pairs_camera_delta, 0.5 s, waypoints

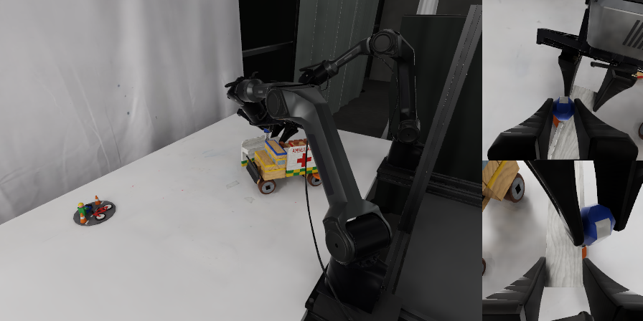R 130 -79 1025, -49 87 5, -57 -36 74, 39. L 88 -116 997, 40 36 84, 82 27 -50, 23. Camera 497, 0 -88 -47

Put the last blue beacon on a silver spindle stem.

R: grip=-39 | L: position x=+3 y=+11 z=+5 rotation rx=-0.7 ry=+0.2 rz=+0.7 grip=-23
